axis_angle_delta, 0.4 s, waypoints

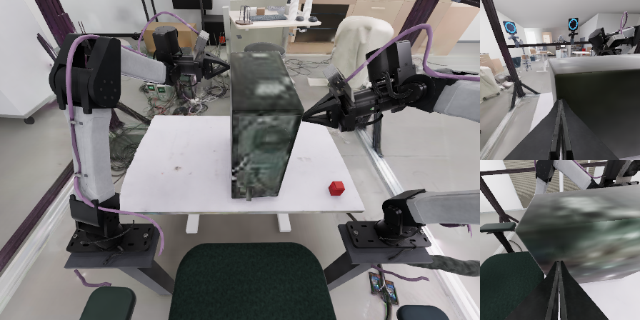R 186 -128 279, 4 94 -34, 100 -6 -5, 0. L 441 71 287, -8 -100 0, -100 8 -3, 0. Camera -209 43 565, 67 -2 -74, -2 -100 2

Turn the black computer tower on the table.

right position: 0.4 -0.4 0.1; rotation: 0.03 -0.82 -0.58 3.0
left position: 0.0 0.5 -1.2; rotation: 0.18 0.93 -0.31 3.2
